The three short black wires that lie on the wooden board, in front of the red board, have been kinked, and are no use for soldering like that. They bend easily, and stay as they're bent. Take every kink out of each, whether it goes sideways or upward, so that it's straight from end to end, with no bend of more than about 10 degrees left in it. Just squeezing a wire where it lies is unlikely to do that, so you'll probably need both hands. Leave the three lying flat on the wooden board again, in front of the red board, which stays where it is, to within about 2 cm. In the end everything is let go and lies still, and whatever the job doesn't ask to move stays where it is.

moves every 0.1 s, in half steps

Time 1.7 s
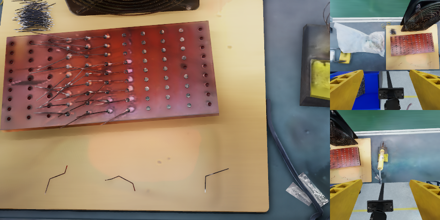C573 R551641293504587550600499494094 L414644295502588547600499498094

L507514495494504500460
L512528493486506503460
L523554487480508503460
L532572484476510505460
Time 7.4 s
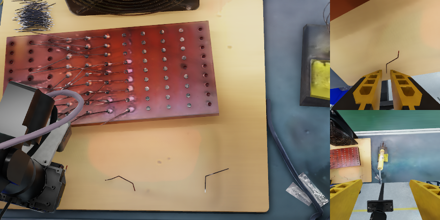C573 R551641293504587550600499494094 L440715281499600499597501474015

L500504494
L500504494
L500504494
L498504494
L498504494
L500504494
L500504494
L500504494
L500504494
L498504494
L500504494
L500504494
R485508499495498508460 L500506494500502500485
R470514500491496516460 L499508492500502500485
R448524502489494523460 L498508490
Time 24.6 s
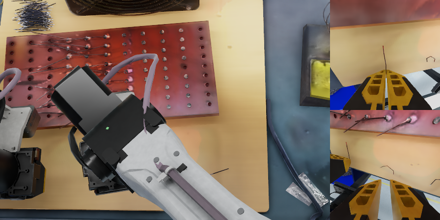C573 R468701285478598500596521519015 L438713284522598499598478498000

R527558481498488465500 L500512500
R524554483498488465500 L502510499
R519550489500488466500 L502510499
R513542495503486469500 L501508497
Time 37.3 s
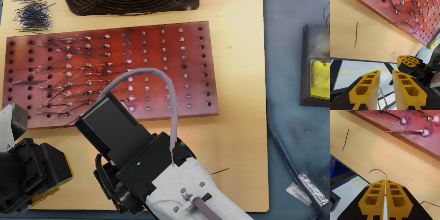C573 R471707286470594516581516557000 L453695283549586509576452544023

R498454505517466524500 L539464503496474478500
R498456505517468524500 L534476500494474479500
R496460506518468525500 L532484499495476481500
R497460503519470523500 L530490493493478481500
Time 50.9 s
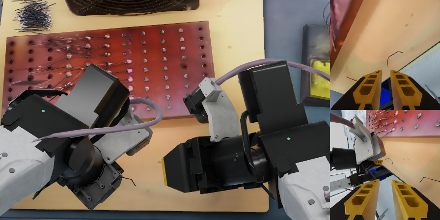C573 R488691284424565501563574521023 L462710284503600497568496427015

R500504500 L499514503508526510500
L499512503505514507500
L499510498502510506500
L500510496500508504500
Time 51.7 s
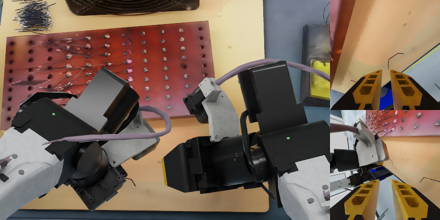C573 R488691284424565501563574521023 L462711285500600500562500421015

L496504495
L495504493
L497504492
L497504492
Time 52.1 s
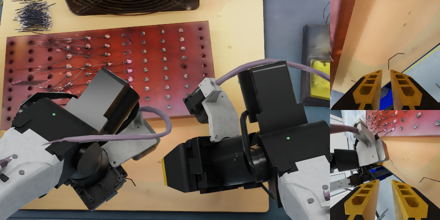C573 R488691284424565501563574521023 L462711284500600500561500421015

L498504494
L497502497
hold
hold
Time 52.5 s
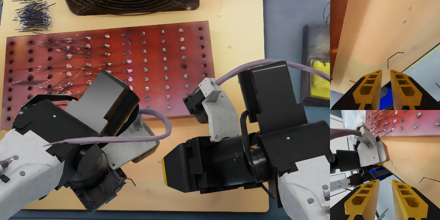C573 R488691284424565501563574521023 L462712284499600500561500421015

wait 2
L503500501
L504502500
L506506500
L508510497
L509514497
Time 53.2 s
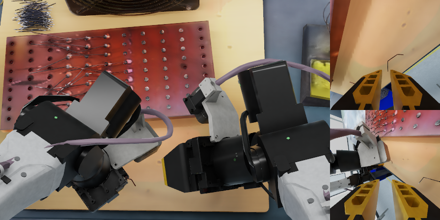C573 R488691284424565501564574521023 L463712284500600501560501420015

L507516495496500501500
L504518494
L500520496
L500516496
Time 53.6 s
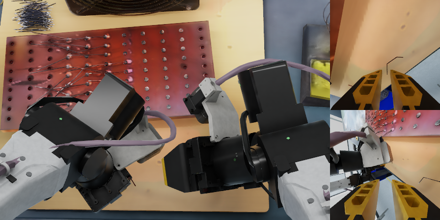C573 R488691284424565501564574521023 L463714284500600501560501420015

L500512496
L500510496
L500508496
L500508496
L500508496
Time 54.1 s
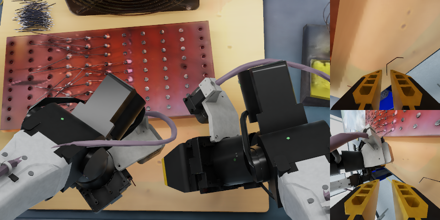C573 R488691284424565501564574521023 L463714284500600500560500420015

L500508496
L499504498
hold
hold
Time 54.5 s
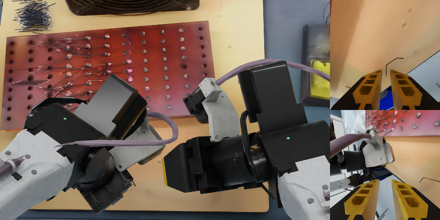C573 R488691284424565501564574521023 L463715284499600500561500420015

hold
L500500500500500500485
L500500500500500500485
hold
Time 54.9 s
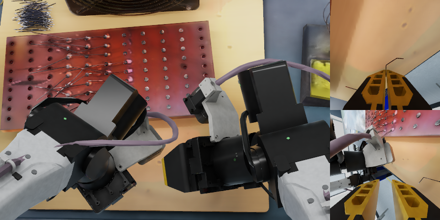C573 R488691284424565501564574521023 L463715284499600500561500420000

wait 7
L500496500
L500492500
R496498501 L501482502507500485500
R492496501 L503472501512502468500
R486490503 L506454500516504456500
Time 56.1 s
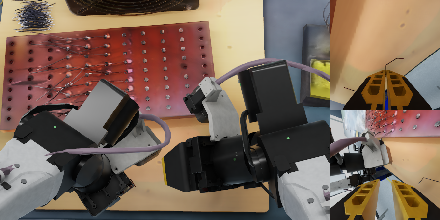C573 R488691284424565502564574521023 L463714283507600503561498421000

R480486503 L506440504517504449500
R469482503497502499500 L512438509519506446500
R462476507 L513440506518508444500
R457472511 L511448502516510445500
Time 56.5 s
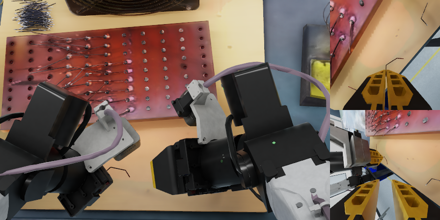C573 R484691283424565500564574519023 L463707285532594514561491421000

R458470518 L513452500515512448500
R468474516 L515462499513512459500
R474482516 L516466496513512461500
R476488515 L514468497513510461500
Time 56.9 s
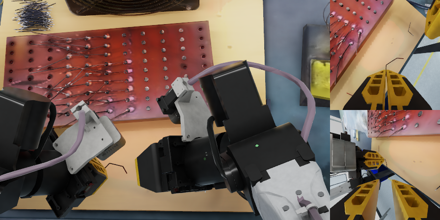C573 R480690284425566500565574518023 L464703286550585518557484420000

R473488514 L510468498514508463500
R479486512 L510470498511508472500
R481488511 L509474497508508480500
R481492513 L508478499508506486500
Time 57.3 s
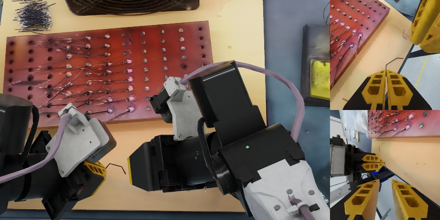C573 R477690284425566500565574518023 L465702286559578520554479418000

R483492511 L505478502507504491500
R484492508 L503480501508504493500
R486492507502502499500 L503480503508504493500
R489492506 L503484501507504495500
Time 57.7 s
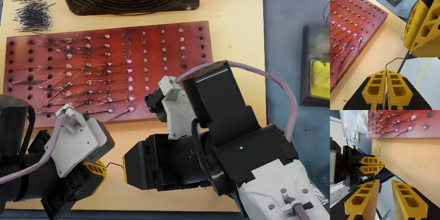C573 R476691285425566501565574518023 L465700286562576521553480417000

R492492507 L501492502
R492492507 L501496502
R492490507
R492490507
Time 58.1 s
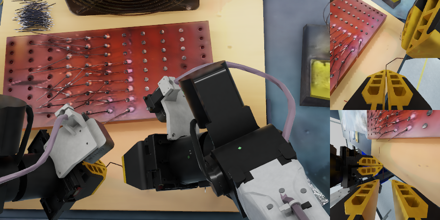C573 R475691285425566501565574517023 L465700286562575521551480417000

R494490507
R495488508
R496490508
R498492505
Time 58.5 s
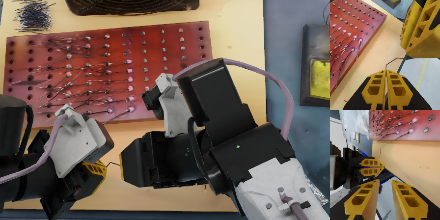C573 R475690285425566502565574518023 L465700286562575521551480417000

hold
hold
hold
R493506498
R489510498503500501500
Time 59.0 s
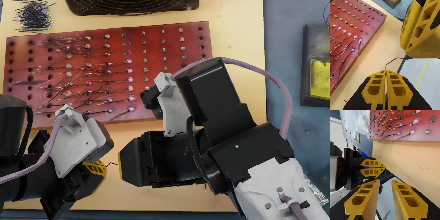C573 R474690286424565503565574519023 L465700286562575521551480417000

R490510497
R495518491
R498526488497502499500
R499526485
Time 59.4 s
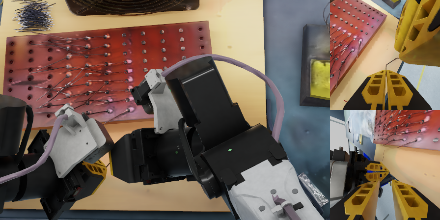C573 R471689287423563505563574523023 L465700286562575521551480417000

R501534480492502496500
R499534481492502496500
R502532482492502496500
R506530483490502495500
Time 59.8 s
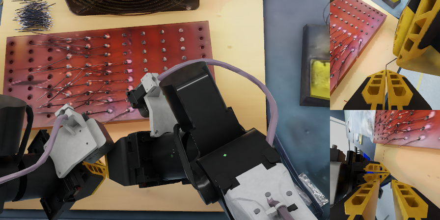C573 R470690287423563505563575522023 L465700286562575521551480417000

R509526484492502496500
R510526486492502496500
R509524484492500496500
R509524484494500496500
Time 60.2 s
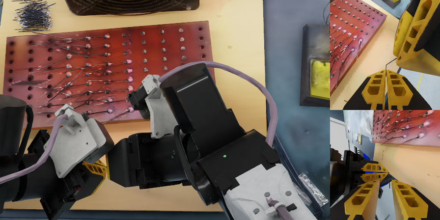C573 R470691286423564505563575521023 L465700286562575521551480417000

R507518489495500498500
R505512492
R501504497
hold
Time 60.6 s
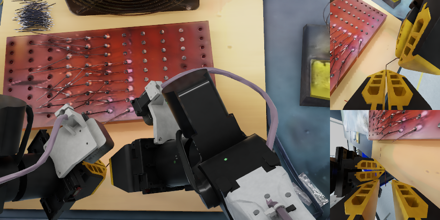C573 R471693285424565504564574519023 L465700286562575521552481417000

hold
hold
R500500500500500500477
R500500500500500500477
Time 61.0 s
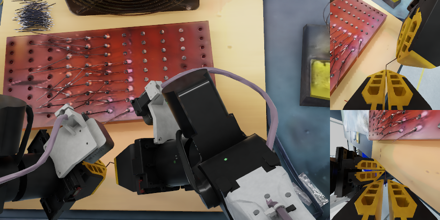C573 R471693285424565504564574519003 L465700286562575521552481417000

R500500500500500500495
hold
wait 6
R500500500494494507500 L498498501511510500500
R500500500490490512500 L496498501522520502500
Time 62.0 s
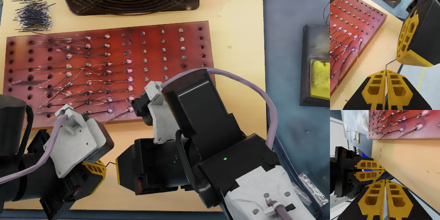C573 R471694285423564502563575518000 L465700286562576521551483416000

R497496499488484519500 L495494504531530503500
R498490501489478523500 L494492502536536504500
R496486501494474525500 L496494500537540503500
R496482501500472528500 L494494500539540503500
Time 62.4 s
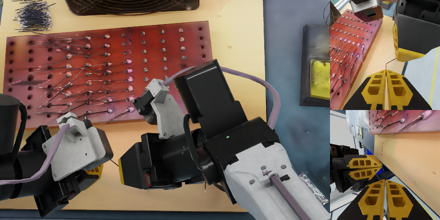C573 R471696284418557490555582516000 L464698287563574525537499407000

R496480501506468528500 L495496498539540503500
R496478501508466529500 L494498496537540503500
R495480504515464529500 L492500495536540506500
R495480504520462531500 L490502495536540506500
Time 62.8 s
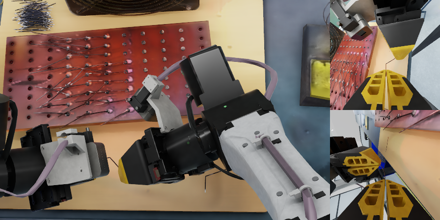C573 R471695284416548476544587521000 L464696288567569526518518403000

R496480508526460529500 L490500495537538508500
R496480508530460529500 L490500495539538507500
R497482510536460527500 L488500496540536509500
R498484511539458526500 L487502494538536510500
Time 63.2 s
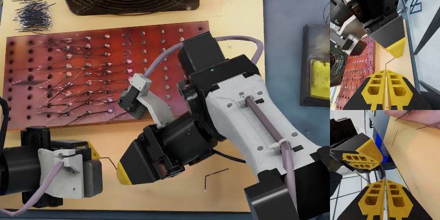C573 R470694282418542461531590532000 L463694288571566526500537407000

R499488515544458520500 L487502494538536510500
R499492515549458518500 L486504492535536508500
R499492515553456510500 L490504491535536508500
R500492513553456506500 L494502489537538508500
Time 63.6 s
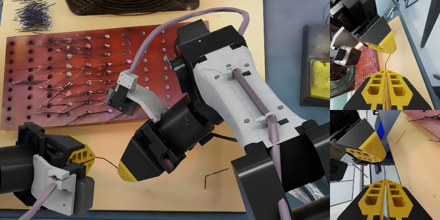C573 R471693284425546452518584551000 L462693289572564527483554418000

R498496511540468504500 L490502491525528506500
R498498507527480505500 L488502491513518501500
R498496507515488505500 L491502493506512500500
R500496506510492503500 L494502496504506499500
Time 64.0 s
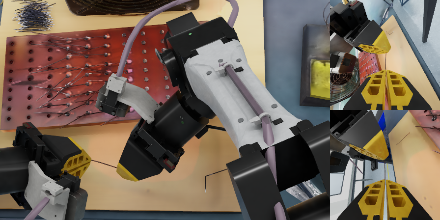C573 R471693284429550451511577563000 L461693288573563525474560424000

R500496506507494502500 L496502500
R500498504506496500500 L497502499
R500498504 L496504500
L496502500
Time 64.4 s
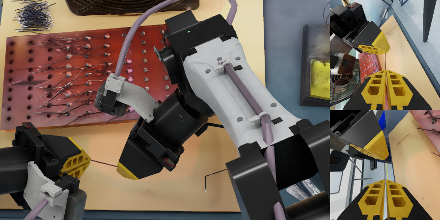C573 R471693284429551451510576565000 L460693288574563525474561425000

L497504499
L499504498
L499504498
L499504498
L499504498
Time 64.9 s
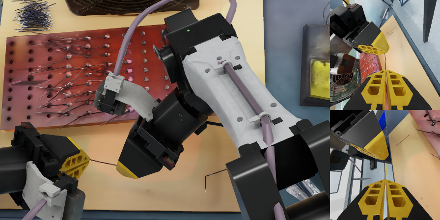C573 R471693285429551451509575565000 L460693288574562525474561425000

L499504498
L499504498
L499504498
hold
L498502501
hold
L497500503
L497498503
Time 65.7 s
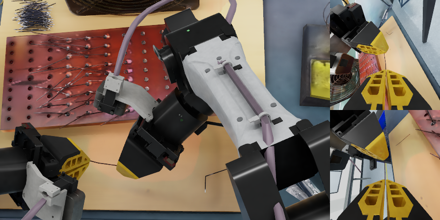C573 R471693284430552451509575565000 L460693288574562524474560425000

L496498506
L495496508
L495496508
L495496508
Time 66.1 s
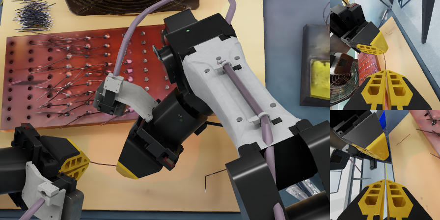C573 R471693284430552451509575565000 L460694287575562523474560424000

L495496508
L496496508
L496496508
L498496507
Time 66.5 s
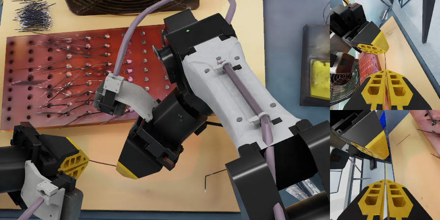C573 R470693284430551451509575565000 L460693288575562524474560425000

L498498505
L497500503
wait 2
R500500500500500500526
R500500500500500500526
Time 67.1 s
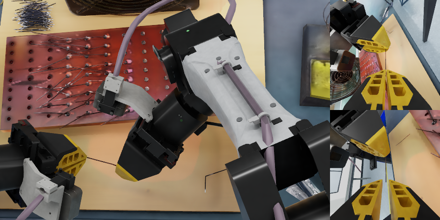C573 R471693284430552451510575565018 L459693289573563526474560425000

R500500500500500500516
L508498493499504496500
L510496492498506494500
L511496494498506494500
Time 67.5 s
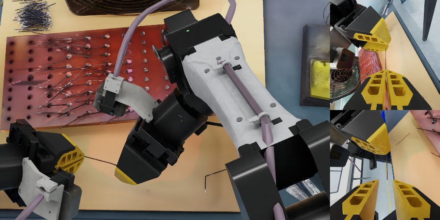C573 R471693284430552451510575565026 L458694289572564526474560424000

R506492504 L509496495500504496500
R514488510 L509496495
R526478518505514496500 L503496497
R538474527511528490500 L499498498
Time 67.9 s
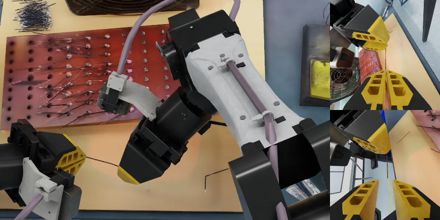C573 R473692285430552452513576564026 L459693289573563525474560425000

R558460519513540483500 L496498500493488494500
R573442507509544479500 L492500501486474492500
R556452503505534483500 L491502499486474492500
R556462501504534482500 L490516489478464491500
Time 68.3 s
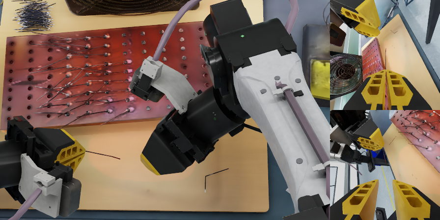C573 R482685287427561469532571563026 L459691291574560530482561423000

R563468496503538480500 L490530484471458491500
R554472497505532483500 L490530484474464493500
R559464499509534484500 L492532484472460493500
R566464495508538480500 L496536482469456492500
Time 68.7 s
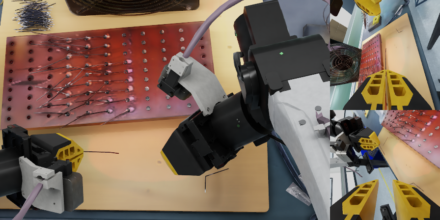C573 R490680287428567483548566558026 L459692290572559537499555417000

R556474494506530483500 L496532482473464495500
R558468496508532482500 L493534486470460494500
R567470490506538481500 L493536488471454491500
R556476490503532484500 L494534485475462494500
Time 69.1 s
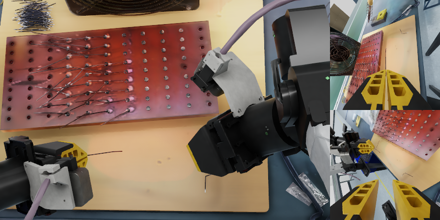C573 R499674288433574499563558552026 L460694289568559543515546413000

R560470489505534483500 L493536486472458493500
R567470490504538482500 L491536488472454493500
R557476492505532483500 L491534486475460494500
R561468492508532482500 L488534490475456494500
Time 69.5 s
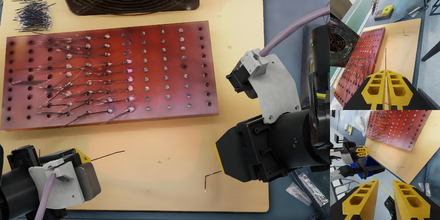C573 R508670286439579510575553540026 L461696288564561547531536412000

R567464492508538480500 L488536491474452493500
R557468498508530482500 L488534491477460496500
R554460502514534480500 L486536492476456494500
R558460502513538478500 L486536492476450494500
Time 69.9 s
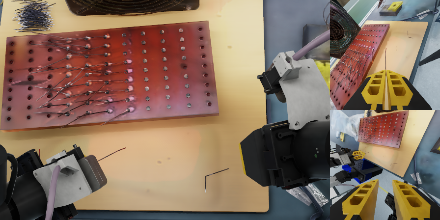C573 R516666285449583520585545528026 L462698287559563551546526415000

R561460499514546476500 L488540490471444491500
R558460500514550474500 L483538494471440491500
R547468500514552474500 L479538495471436491500
R540474504513554472500 L479538495471436491500
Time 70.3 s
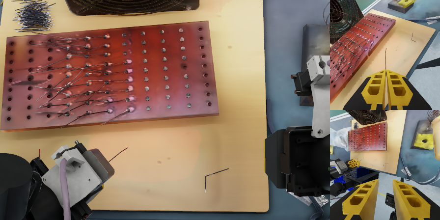C573 R523662284465587534594533510026 L463700285551567554565512425000

R529480504511542479500 L477540496473434491500
R523488504508528486500 L475544496471434491500
R517492506507518491500 L473546497471434491500
R510492505507510495500 L471542498471434491500
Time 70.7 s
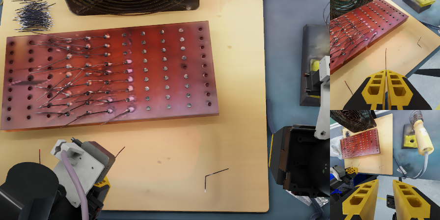C573 R525661285476589539596527498026 L464704284541573555582497443000

R505492502507504495500 L472536500474436493500
R505490502508502497500 L476530505478436491500
R503492501508502497500 L483514511487450494500
R502496499 L484504514489450493500
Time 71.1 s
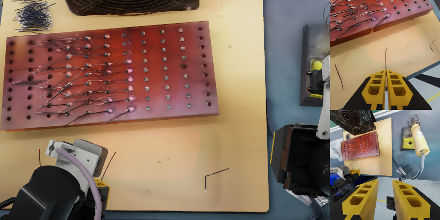C573 R526660285477588542596526497026 L462710283530580553593488465000

L486502514488448491500
R499504498 L488504513486444490500
R499506498 L487504511484442491500
R500506500 L488500513491454493500
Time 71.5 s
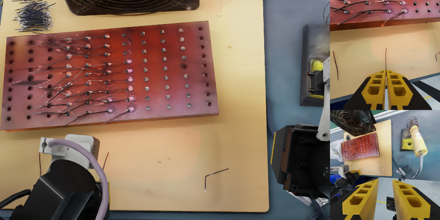C573 R526659285478588543597526497026 L461712283522584549597481488000

R500506500 L490496514500468496500
L490494512504480500500
L491496510505488502500
L491496510506490504500
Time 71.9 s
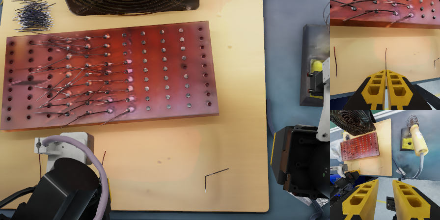C573 R526660285478588542597526497026 L461711284521585549597478496000

L491496510506492504500
L493496509506494504500
L494496507503496503500
L498498505
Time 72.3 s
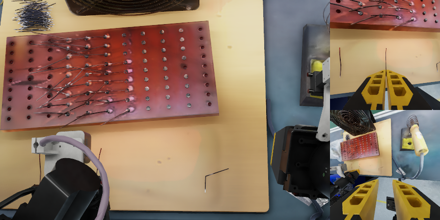C573 R526660285478588542597526497026 L460711285518584551598480499000

hold
hold
hold
hold
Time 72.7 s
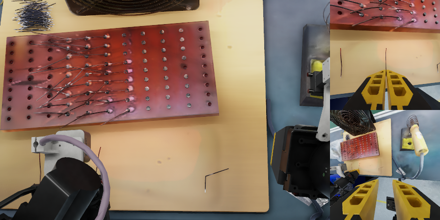C573 R526660285478588542597526497026 L460711285517584552598480499000

L500500500500500500515
L500500500500500500515
L500500500500500500510
hold
